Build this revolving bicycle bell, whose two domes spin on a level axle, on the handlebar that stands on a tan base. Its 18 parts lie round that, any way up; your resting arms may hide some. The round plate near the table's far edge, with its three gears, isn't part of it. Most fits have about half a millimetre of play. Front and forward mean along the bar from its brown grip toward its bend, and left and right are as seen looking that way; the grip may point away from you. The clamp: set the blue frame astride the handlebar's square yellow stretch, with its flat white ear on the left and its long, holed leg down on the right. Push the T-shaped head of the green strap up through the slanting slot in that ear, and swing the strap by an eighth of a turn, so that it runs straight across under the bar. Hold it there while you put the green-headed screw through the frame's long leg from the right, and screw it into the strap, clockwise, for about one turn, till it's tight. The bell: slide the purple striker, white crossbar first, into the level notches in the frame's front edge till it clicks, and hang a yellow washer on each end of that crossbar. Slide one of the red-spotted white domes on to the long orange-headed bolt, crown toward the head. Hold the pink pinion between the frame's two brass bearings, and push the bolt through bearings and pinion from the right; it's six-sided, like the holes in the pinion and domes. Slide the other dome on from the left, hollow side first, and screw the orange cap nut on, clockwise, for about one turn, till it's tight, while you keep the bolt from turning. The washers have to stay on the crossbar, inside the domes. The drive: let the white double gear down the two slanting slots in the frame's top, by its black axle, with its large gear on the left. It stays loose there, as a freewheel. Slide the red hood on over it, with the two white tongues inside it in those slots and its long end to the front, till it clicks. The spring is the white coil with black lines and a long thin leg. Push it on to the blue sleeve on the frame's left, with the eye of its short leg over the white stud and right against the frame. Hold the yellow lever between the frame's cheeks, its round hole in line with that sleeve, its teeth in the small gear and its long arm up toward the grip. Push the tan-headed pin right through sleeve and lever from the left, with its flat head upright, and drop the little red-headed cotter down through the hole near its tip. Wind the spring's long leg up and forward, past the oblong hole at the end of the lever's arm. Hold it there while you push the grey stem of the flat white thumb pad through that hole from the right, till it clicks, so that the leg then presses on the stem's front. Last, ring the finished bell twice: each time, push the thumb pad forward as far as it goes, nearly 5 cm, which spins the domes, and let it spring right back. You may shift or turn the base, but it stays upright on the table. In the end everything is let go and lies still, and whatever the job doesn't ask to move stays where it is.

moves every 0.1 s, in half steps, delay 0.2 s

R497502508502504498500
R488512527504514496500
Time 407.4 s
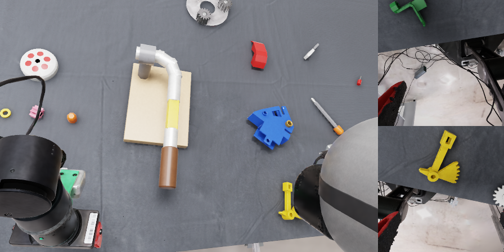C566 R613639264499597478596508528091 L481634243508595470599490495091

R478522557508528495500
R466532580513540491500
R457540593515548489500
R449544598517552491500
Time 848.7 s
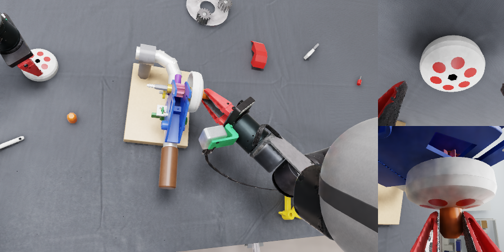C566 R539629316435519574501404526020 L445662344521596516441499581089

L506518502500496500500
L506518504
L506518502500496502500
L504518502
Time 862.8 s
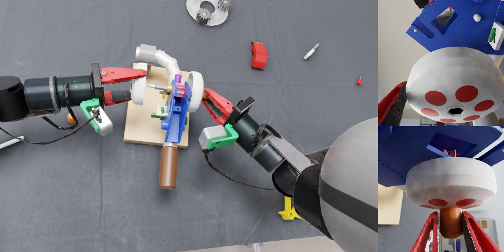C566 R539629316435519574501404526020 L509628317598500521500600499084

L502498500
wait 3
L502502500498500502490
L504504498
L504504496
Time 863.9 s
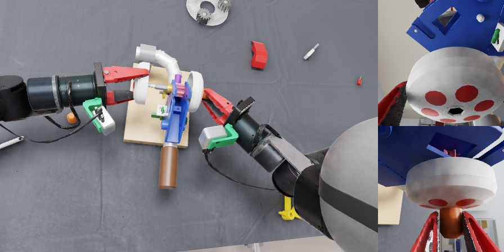C566 R539629316435519574501404526020 L510627317598500521500600498084

L508506495
L506506494
L506506496
L504506496
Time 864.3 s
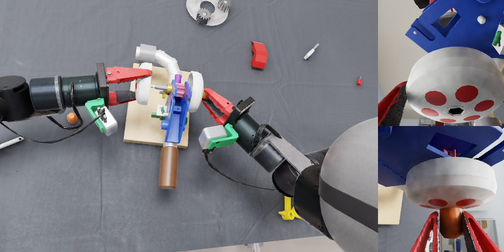C566 R539629316435519574501404526020 L511627317598500521500600498084

L506506494
L508506495
L510504495
L510504495
L506506496
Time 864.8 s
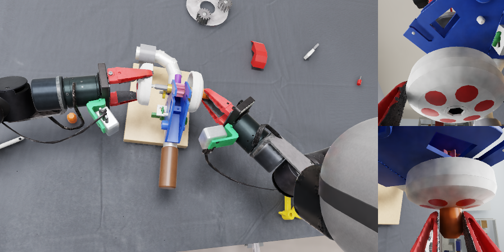C566 R539629316435519574501404526020 L512627317598500521500600498084

L504506496
L504506496
L502504496
L502504496
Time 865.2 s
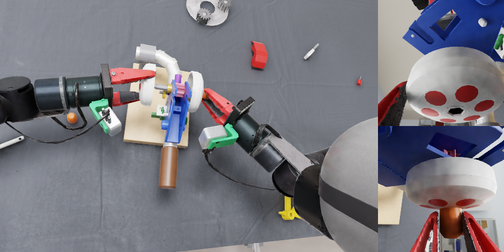C566 R539629316435519574501404526020 L513627317598500521500600498084

L500504496
L500504498
hold
hold
hold
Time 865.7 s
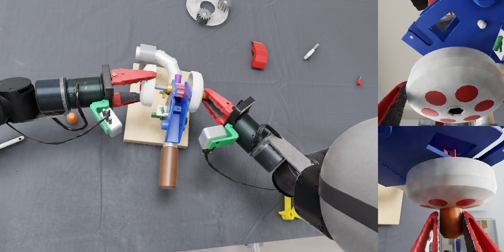C566 R539629316435519574501404526020 L513628317598500521500600497084

hold
L504500500
L506498500
L508498501
L508498501
L508498501502502500490
L508496501
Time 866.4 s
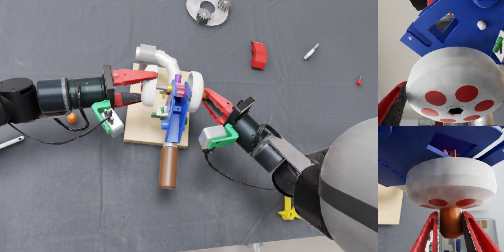C566 R539629316435519574501403526020 L514628317598500521500600497084

L506496500
L506496502
L506496500
L506496500
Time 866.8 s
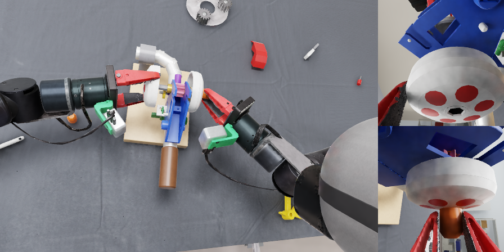C566 R539629316435519574501403526020 L515628317598500521500600497084

L506496500
L506496500
L508496501
L510496501
L510496501
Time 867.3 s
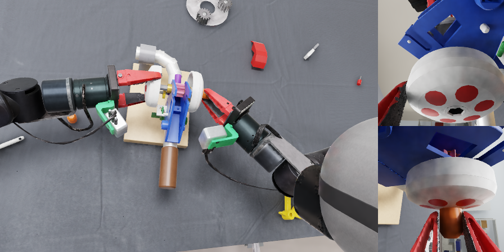C566 R539629316435519574501403526020 L516628317598500521500600498084

L508496499
L504496500
hold
hold
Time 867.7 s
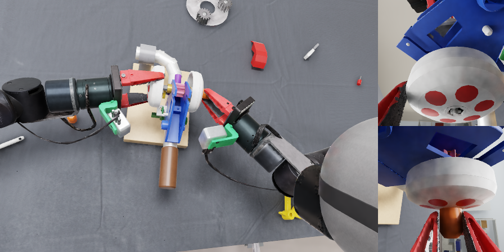C566 R539629316435519574501403526020 L517628317598500521500600498084

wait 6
L504498500
L506500500
L508500499
L508500499
L508500499498502500490
L506502498
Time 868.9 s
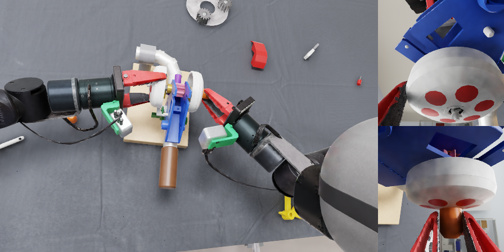C566 R539629316435519574501403526020 L518628317598501520500600499084

L506502498
L504502498
L504502498
L506502498
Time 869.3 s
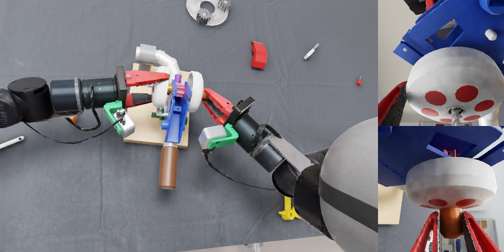C566 R539629316435519574501403526020 L519628317598501520500600498084

L506502498
L506502496
L504502498
L504504498
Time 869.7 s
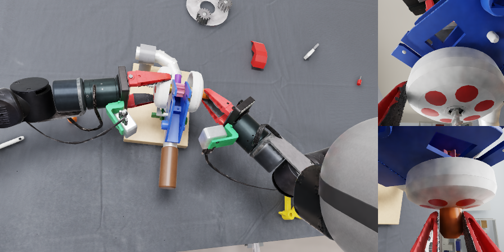C566 R539629316435519574501403526020 L520628317598501520500600498084

L506504498
L506504496
L504502496
L504502496
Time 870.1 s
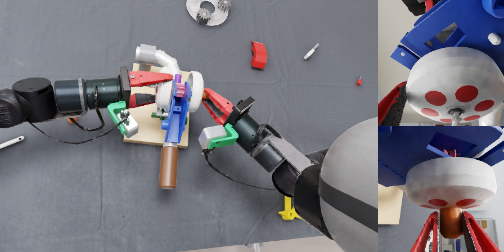C566 R539629316435519574501403526020 L521628316598501520500600498084

L504502496
L504502496
L504502496
L504502496
L504502496
L504502496
L504500496
L504500496
L504500498
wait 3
L498500500498500500514
L496500502500498500508
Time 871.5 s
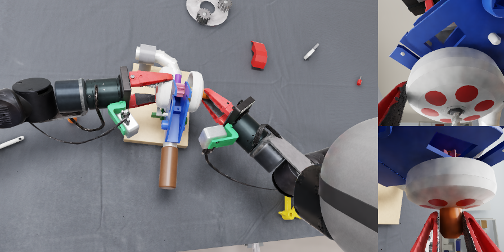C566 R539629316435519574501403526020 L521628317598501520500600498084

L496500502502498500506
L483504509
L475506506
L469506506
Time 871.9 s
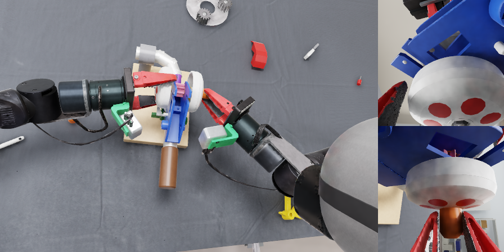C566 R539629316435519574501403526020 L523627316598499519501600498089

L466506505
L466506505
L463506507500496504500
L463506507500496504500
L463506507500496504500
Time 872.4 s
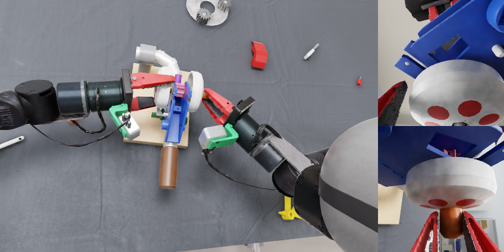C566 R539629316435519574501403526020 L521627315598499518502600498090

L465506507502496504500
L465506507502494504500
L465506507502494506500
L469506508502496504500
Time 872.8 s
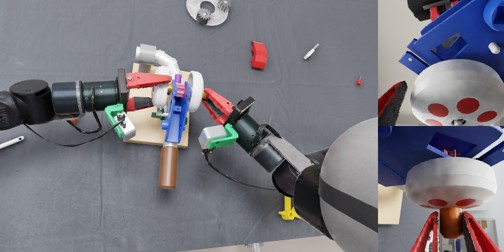C566 R539629316435519574501403526020 L519627314598499518502600497090

L471506508502496504500
L471506508502496504500
L471506508502496504500
L469506508502496504500
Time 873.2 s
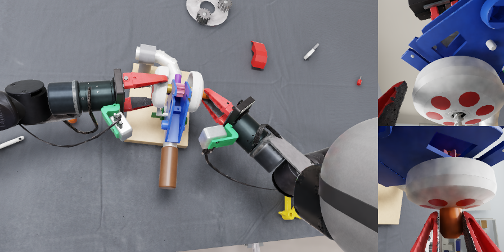C566 R539629316435519574501403526020 L518627314598499518502600497090

L469506506502496504500
L469506506502496504500
L471506508502496506500
L471506508502494506500
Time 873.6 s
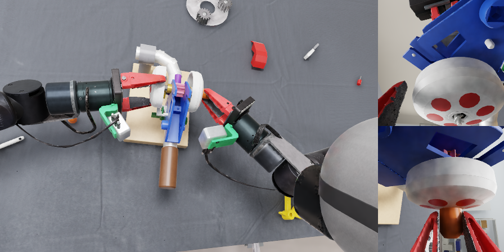C566 R539629316435519574501403526020 L517627314598498518502600498090

L469506508502494504500
L469506508500496504500
L471506508500496504500
L473506508502496504500
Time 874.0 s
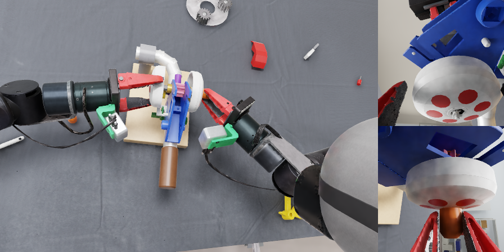C566 R539629316435519574501403526020 L516627314598499518502600497090

L473506510502494504500
L473506510502494504500
L473506508502494504500
L475506508502496504500
L481506507
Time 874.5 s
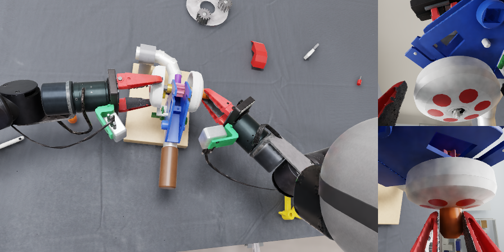C566 R539629316435519574501403526020 L515627314598499518501600498090

L490502503
L496500502
hold
hold
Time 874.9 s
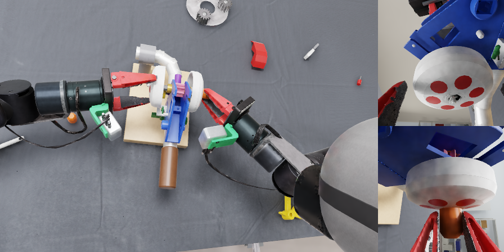C566 R539629316435519574501403526020 L513628315598500520500600498090

hold
L498500502
L498498504
L498498504
L498496504
L498498506
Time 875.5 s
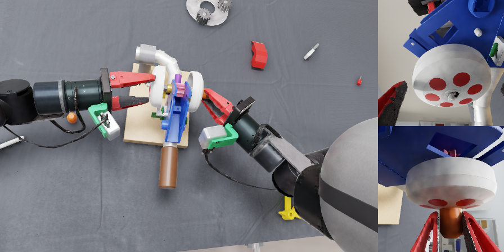C566 R539629316435519574501403526020 L512628315598500520500600498090

L498498506
L498498506
L498496504
L498496504
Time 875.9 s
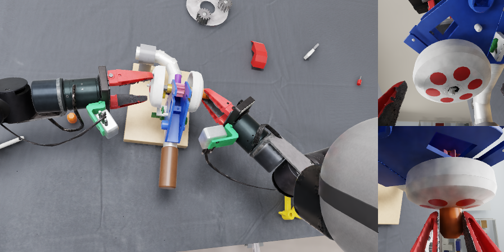C566 R539629316435519574501403526020 L511628316598500520500600498090

L498496504
L500498504
hold
hold
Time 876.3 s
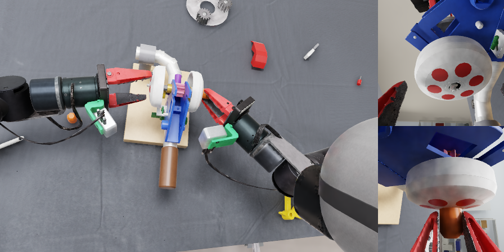C566 R539629316435519574501403526020 L511627316598500520500600498090

hold
hold
L500498504500500500460
L500498506500500500460
L502498506500500500462
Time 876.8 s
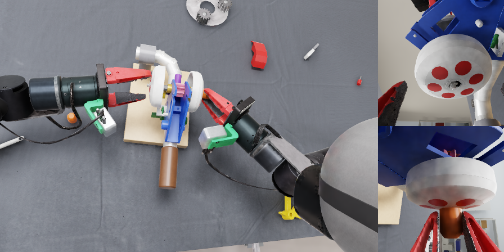C566 R539629316435519574501403526020 L510627317598501520500600498076

L504498502500500500481
L508500499500500498492
L510500499
L512500499
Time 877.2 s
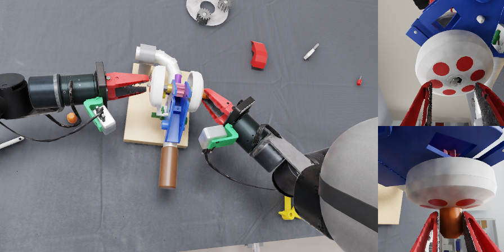C566 R539629316435519574501403526020 L510627317598501520500600498038

L512500499
L510500499
L510500497
L510502497
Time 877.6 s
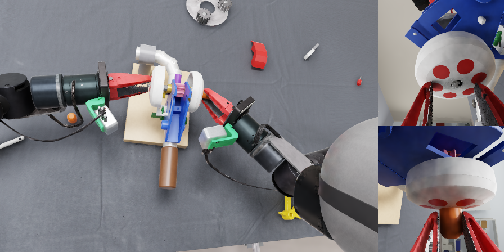C566 R539629316435519574501403526020 L511627317598500520500600499038

L510502499
L510502497
L512502497
L512502497
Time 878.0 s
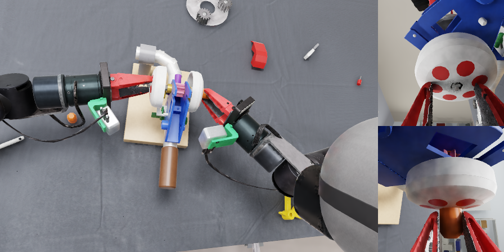C566 R539629316435519574501403526020 L512627317598501520500600499038

L512502497
L512500497
L512500497
L512502497
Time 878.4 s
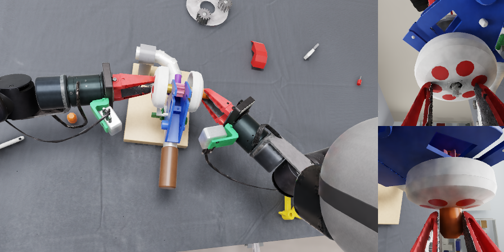C566 R539629316435519574501403526020 L513627317598501520500600499038

L512502497
L510500497
L508500499
L506502498
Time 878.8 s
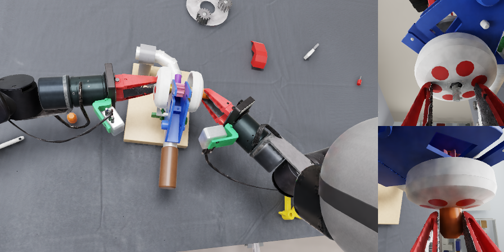C566 R539629316435519574501403526020 L514627317598501520500600499038

L506502498
L506502498
L504500498
hold
hold
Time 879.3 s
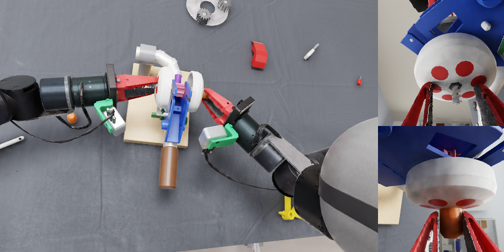C566 R539629316435519574501403526020 L515627317598500520500600498038

hold
L492500499
L484500499
L478502500
L476502500
L472504502
L474504502
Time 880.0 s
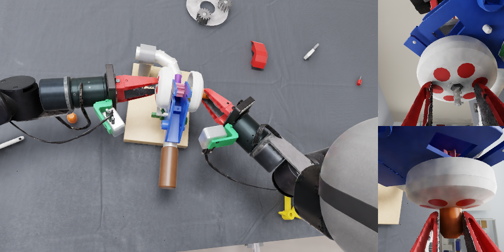C566 R539629316435519574501403526020 L514627316598499519501600498038

L476504502
L482504503
L482504503
L482502501
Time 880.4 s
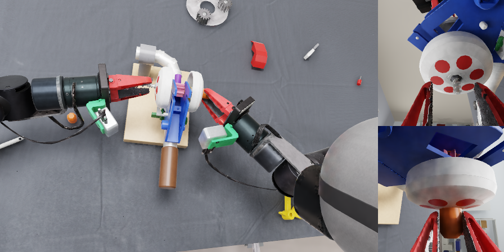C566 R539629316435519574501403526020 L511627317598499519501600498038

L478502502
L480504503
L482504503
L484502501
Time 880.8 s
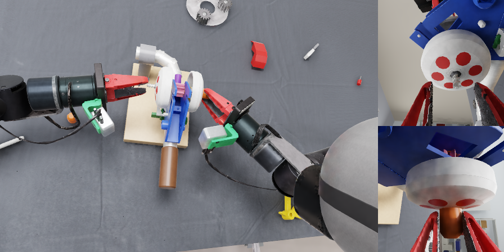C566 R539629316435519574501403526020 L509627316598499520502600498038

L484502501
L484504503
L484504503
L484502503
